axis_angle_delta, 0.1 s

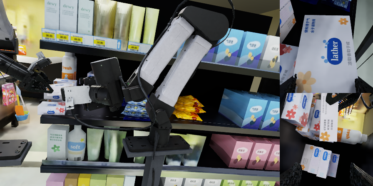R 176 2 119, 88 43 -21, 14 18 97, 59. L 276 122 95, 2 -87 -49, -100 -5 4, 54. Camera -415 -3 282, 92 -32 -24, -29 -95 14

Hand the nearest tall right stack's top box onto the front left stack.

right position: 0.0 -1.0 -1.0; rotation: -0.68 0.22 -0.70 2.9; gripper: 6.0
left position: 3.0 2.3 0.8; rotation: 0.69 -0.32 0.65 3.7; gripper: 4.8
